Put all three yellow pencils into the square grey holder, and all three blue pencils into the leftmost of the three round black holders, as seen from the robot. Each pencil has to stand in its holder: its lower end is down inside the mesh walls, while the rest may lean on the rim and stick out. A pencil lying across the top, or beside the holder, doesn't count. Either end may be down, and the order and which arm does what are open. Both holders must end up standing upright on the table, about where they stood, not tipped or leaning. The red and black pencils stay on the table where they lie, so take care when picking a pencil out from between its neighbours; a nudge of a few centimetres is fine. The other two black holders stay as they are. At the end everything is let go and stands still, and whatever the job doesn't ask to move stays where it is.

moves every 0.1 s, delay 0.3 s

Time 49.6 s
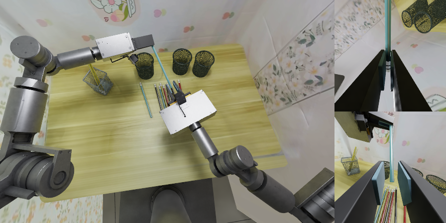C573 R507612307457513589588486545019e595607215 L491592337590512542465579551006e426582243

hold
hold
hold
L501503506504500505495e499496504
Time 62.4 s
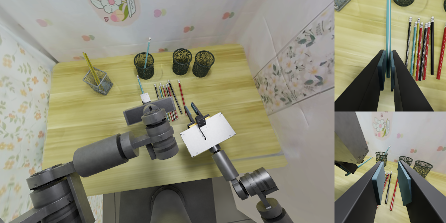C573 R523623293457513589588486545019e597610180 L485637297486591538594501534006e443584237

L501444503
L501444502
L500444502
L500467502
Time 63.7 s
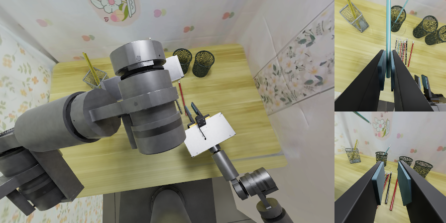C573 R523623293457513589588486545019e597610180 L488599300495593535590489542006e441563253

L511502538489465465494e485505502
L507497545487462463494e484505501
L501492550486462462494e484505500
L492487554487461462494e485506500
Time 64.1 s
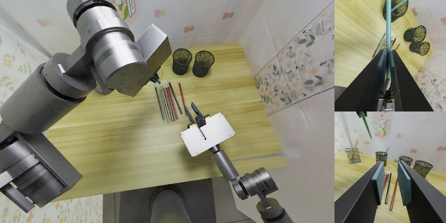C573 R523623293457513589588486545019e597610180 L493602311523594527558465573006e437565254

L483485556487462463494e485507498
L476485554488465465494e487506498
L471486548489469469494e489505498
L470489540491474474494e491504498
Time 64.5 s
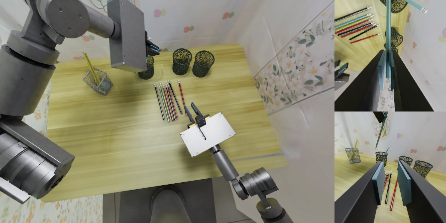C573 R523623293457513589588486545019e597610180 L493598333556575534486468594006e430568254

L475492529493481481494e494503498
L484496517496489489494e497502499
L494499506499496496494e499501499
hold
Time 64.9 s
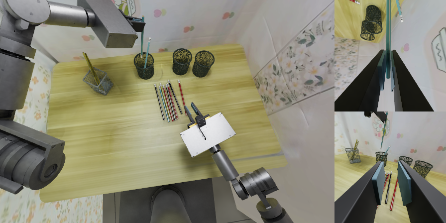C573 R523623293457513589588486545019e597610180 L481592351566554552440498580006e426570253

hold
hold
hold
L499505500
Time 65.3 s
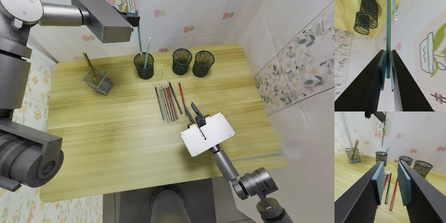C573 R523623293457513589588486545019e597610180 L478591354566551555434503575006e425570253

L498511499
L499514498
L499515498e489506498
L499515498e487506499
L498516498
L499515499
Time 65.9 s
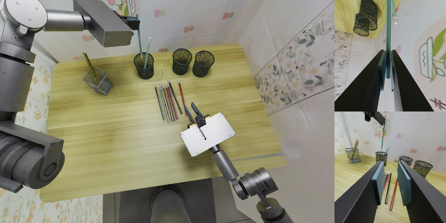C573 R523623293457513589588486545019e597610180 L478595354566550556434503575006e425572252

L500515499
L499514498
L499514498e489504499
L499514498e487503500
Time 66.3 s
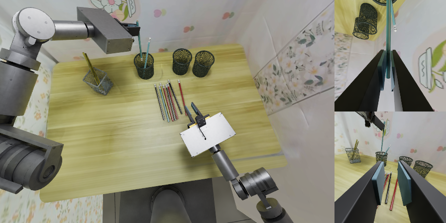C573 R523623293457513589588486545019e597610180 L477602354566550556434503575006e421574251

L498516498
L499515499
L499515498
L499514498
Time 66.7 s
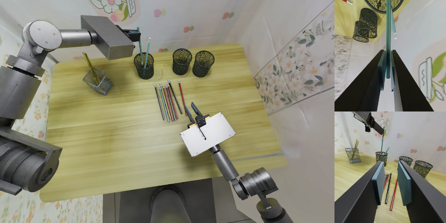C573 R523623293457513589588486545019e597610180 L477607353566550556434504575006e419576250

L499514498e493501501
L499512499e492500501
L498511499
L500505500500500501514
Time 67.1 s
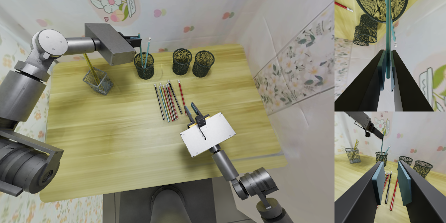C573 R523623293457513589588486545019e597610180 L477613353566550556434504575006e418577250

L500501500500500500514
L500500499500500500507
hold
hold
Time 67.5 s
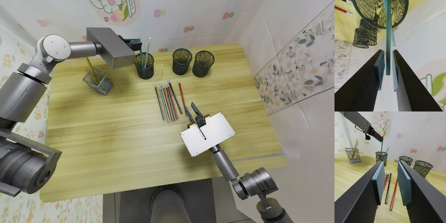C573 R523623293457513589588486545019e597610180 L477616352566550556434504575015e416577250

hold
L496494496
L491488493
L487480491
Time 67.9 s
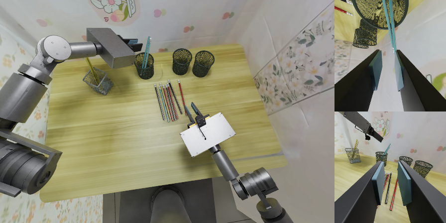C573 R523623293457513589588486545019e597610180 L477616352566550556434504575019e416578249

L485473489
L491483493e488504496
L497496498
hold
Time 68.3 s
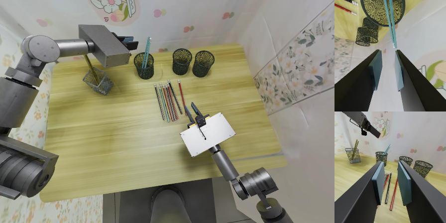C573 R523623293457513589588486545019e597610180 L472608348566550556434504575019e413581247

hold
hold
L502501496495499496500e501500499
L507501484485498485500e506503497
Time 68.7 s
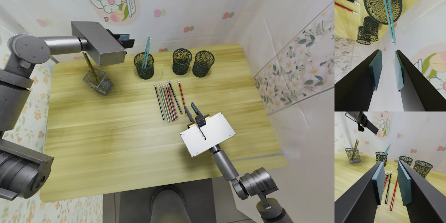C573 R523623293457513589588486545019e597610180 L471607348566550556434503575019e411582246

L514496471475498472500e511507493
L520485462470500464500e514508491
L520472461471502462500e516508490
L515468468478503466500e514506491
L508476480487503478500e510504494
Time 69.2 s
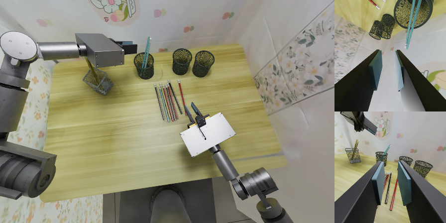C573 R523623293457513589588486545019e597610180 L476605338579542544440542568019e414583244

L502490493495501491500e504501498
L500498500
hold
hold
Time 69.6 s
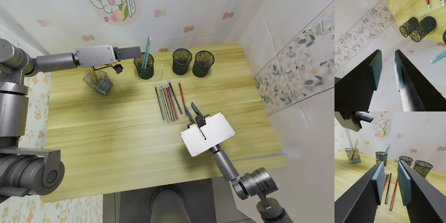C573 R523623293457513589588486545019e597610180 L481596327593517532468578554019e418586241

hold
R499502501499500500500e500500502
R495508503495501500500e497500507
R489516505491501501500e492500513
R483521506487502502500e488500518
R480527506484503502500e484499523
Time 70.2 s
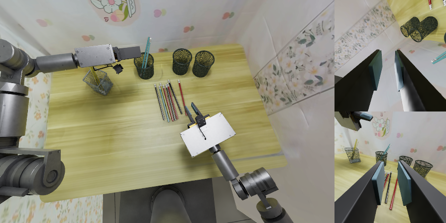C573 R523624293458516589589487544019e596610181 L481595327593516532468578554019e419586241

R476528504482503501500e482498527
R476530500480503500500e481496529
R476528496480504499500e480494530
R480526492480504497500e480492530
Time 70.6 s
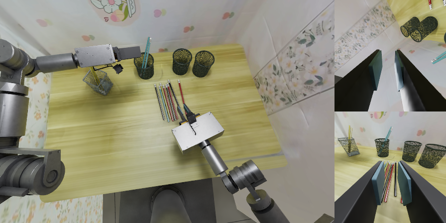C573 R516637295462538584591499542019e590610190 L481595327593516532468578554019e419586241

R483522489482504495500e480491529
R489518488483505494500e481489528
R494514487485505493500e482489525
R497510488488505492500e484489521
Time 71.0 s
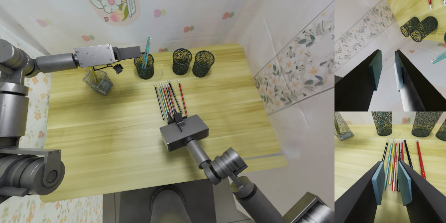C573 R509649292469560573593506535019e582607201 L481595327593516532468578554019e419586241

R500506489491504493500e487490517
R501502492494503495500e491493512
R501501496497502497500e495496507
Re498498503
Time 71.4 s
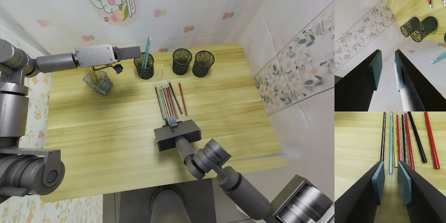C573 R507655286483579560597501526019e575603210 L481595327593516532468578554019e419586241

hold
hold
hold
hold
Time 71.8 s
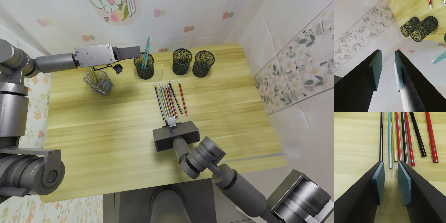C573 R508655285486580558597499524019e573601213 L481595327593516532468578554019e419586241

R498501503499499500500
R496502505
R497501504500498500500
R498502502
R500504501e503499508
R500505500e503498508
R500504502
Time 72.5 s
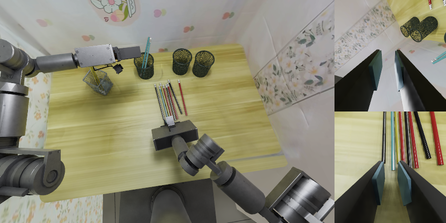C573 R506656286485581557597499526019e573601215 L481595327593516532468578554019e419586241

R500502503
R499501504
R499500504
R499500504
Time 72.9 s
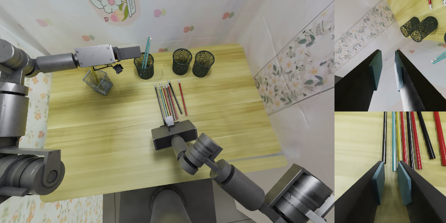C573 R506658286485581557596499527019e573600217 L481595327593516532468578554019e419586241

R499500503e502497510
R500500503e502497510
R500499504
R500500503
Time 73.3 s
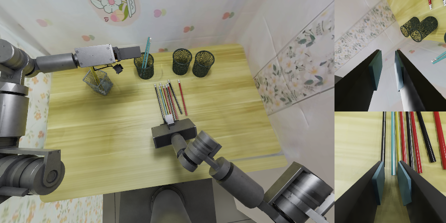C573 R505658288485581557596500527019e573600218 L481595327593516532468578554019e419586241

R500500503
R500500502
R499500502
R499500503e501497508
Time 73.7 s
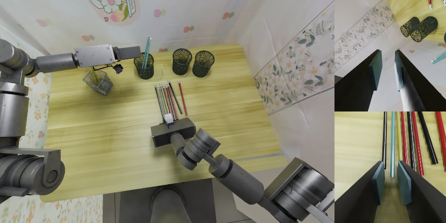C573 R505658289485581557596500527019e573599220 L481595327593516532469578554019e419586241

R500500503e501496509
R500499504
R500500503
R499500502
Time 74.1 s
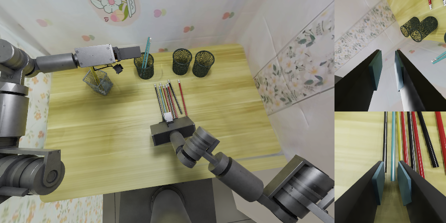C573 R504658290484581557596500527019e573598222 L481595327593516532469578554019e419586241

R500500501
hold
hold
hold
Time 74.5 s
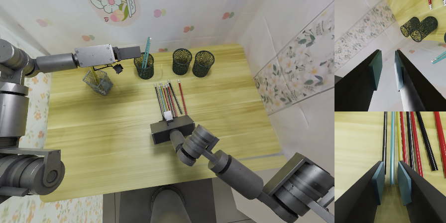C573 R504657291485581557596499527019e573597223 L481595327593516532469578554019e419586241

hold
R500501500
hold
R500501499
R500501499
R500501499
R501501499
R501502499
R500502500
R500502500
R500500500
R500500500
hold
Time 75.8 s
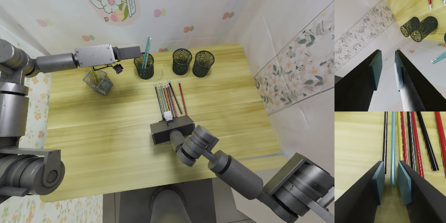C573 R504658291484581557596500527019e573597223 L481595327593516532469578554019e419586241

hold
R500500500500500500481
R500500500500500500481
R500500500500500500494
R500500500500500500494
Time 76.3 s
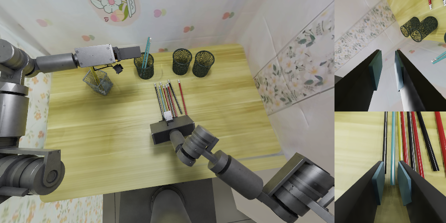C573 R504658291484580557596500527013e573597223 L481595327593516532469578554019e419586241

R500500500500500500494
R500493499
R501486498
R498476504508498502494
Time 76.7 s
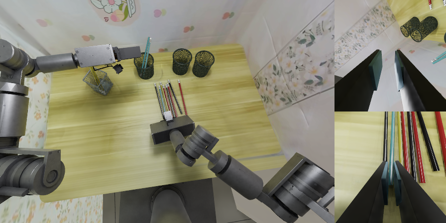C573 R504658291484580557596500527007e573598223 L481595327593516532469578554019e419586241

R496469511516496503494
R497468512517495504494
R497468512517495504494
R497468512518495504494
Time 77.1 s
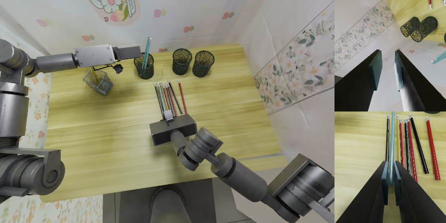C573 R504650292482576563596499529007e576599223 L481595327593516532469578554019e419586241

R496468511517495505494
R497468511517495505494
R497467512517495505494e510508488
R497468511517495505494e508508485
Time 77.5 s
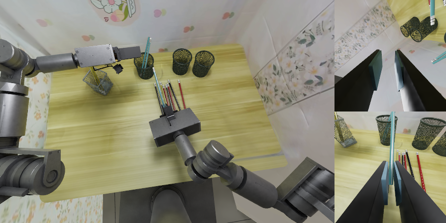C573 R502636297472555578593498535007e583602221 L481595327593516532469578554019e419586241

R497470510516496506494
R498483506509498504494
R500496501
hold
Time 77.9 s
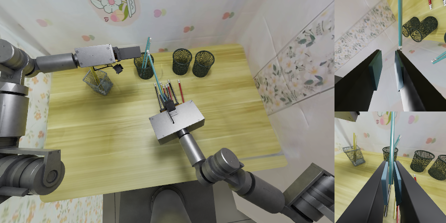C573 R500620303461528588591496542007e587604218 L481595327593516532469578554019e419586241

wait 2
L506501501500501501500
L512502503
L513502504500502501500
L513502504
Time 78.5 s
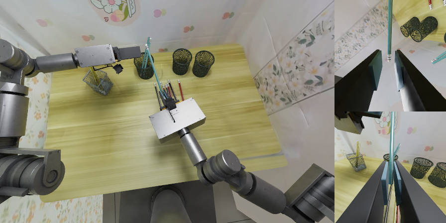C573 R499619303460525588591496542007e588605218 L482596327594516532469578553019e419585241

Re497502491 L513501505499501501500
Re496503490 L509501502
L506501502
L507502502
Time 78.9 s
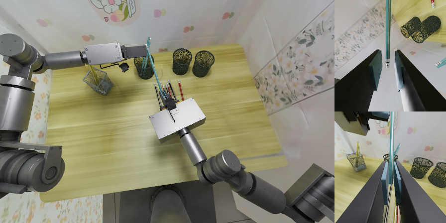C573 R500619303460525588590496542007e588605217 L487597329594517530469578553019e420582244

L505500501500500500481
L501500500500500500481e495500501
L500500500500500500494e494500501
L500501500499500500495
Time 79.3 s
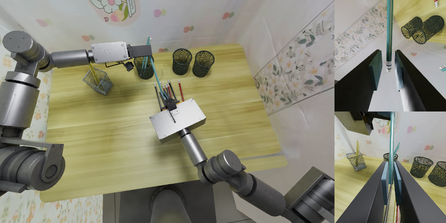C573 R500619303460526588591496542007e588605216 L489597330594518530468579553013e421581245

L500500500499500500495
R500500500500500499514
R500500500500500499513
R500500500500500501507
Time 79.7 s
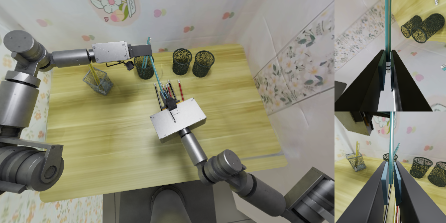C573 R500619303460525588591497542007e588605215 L490597330594518530468578554006e420581246

hold
hold
hold
R501496497 L499497501
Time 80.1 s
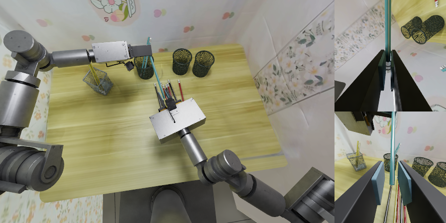C573 R500619303460525588590496543019e588606215 L490597330594518530468579553006e420581246

R502492494 L498493503
R505483487 L497484507
R507477480 L495477511
R505486487 L497485507
R501497497 L499495502
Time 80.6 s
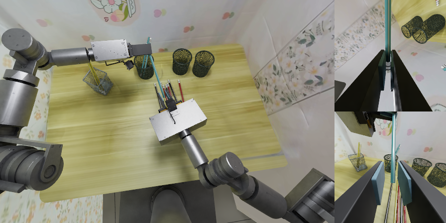C573 R500616301460525588590496542019e588606214 L490595331594518530468579553006e420580246

hold
hold
hold
hold
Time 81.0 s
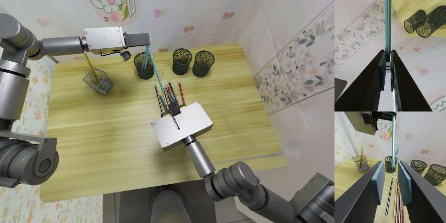C573 R502611297460525588590496542019e590607213 L488589333594518530468578554006e419577249

L500504505504499504495e501500500
L499512517514496512495e504501499
L497515530527493521495e507504497
L496507537535492526495e510506495
L497494537538492526495e511506494
L499485529534494522495e510506495
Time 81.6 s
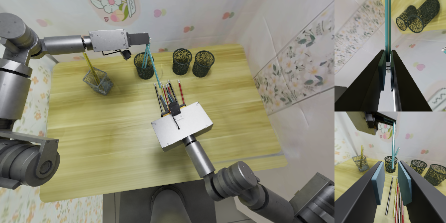C573 R502611297460525588590496542019e590607213 L487594341587527540452558565006e421577248

L500486516522497514495e506503497
L501493505508499505495e503500499
hold
hold
